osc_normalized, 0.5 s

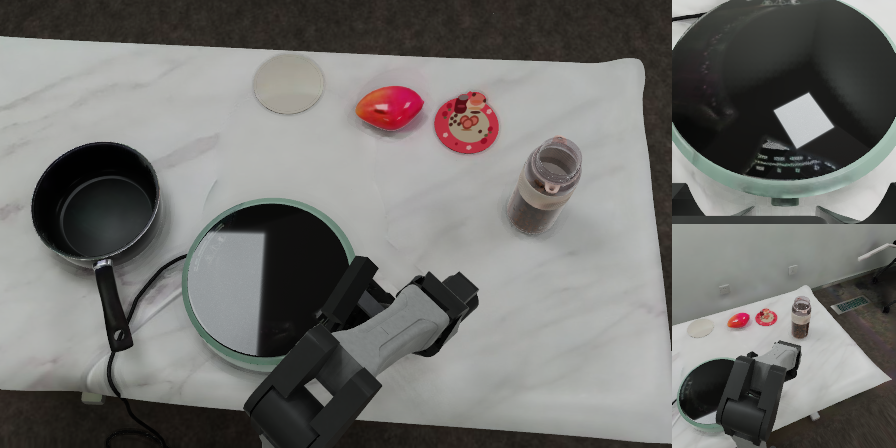R 183 -178 49, 53 46 -71, 65 -76 0, 52. Camera -141 -40 1257, 38 -12 -92, -31 -95 0

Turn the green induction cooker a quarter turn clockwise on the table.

[0.014, 0.013, -0.012, 0.000, 0.000, 0.000, -0.40]
